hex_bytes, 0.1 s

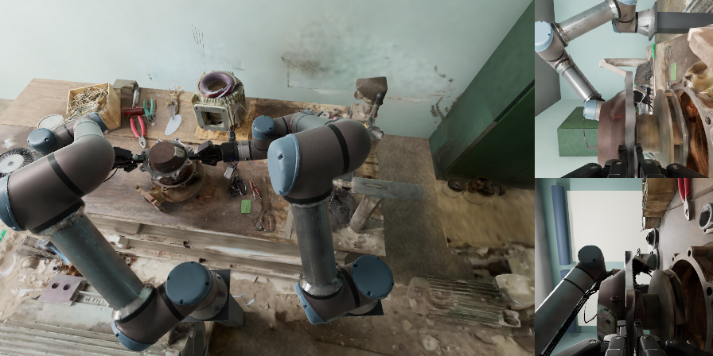R -295 834 604, -99 -2 -12, -2 100 0, 10. L -470 829 590, 100 3 7, -3 100 1, 10. Camera 1009, -2 85 52, 100 2 0

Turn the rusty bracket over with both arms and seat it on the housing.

80980F7FD800800800FF77FF8138037FF7EE7FDFFF
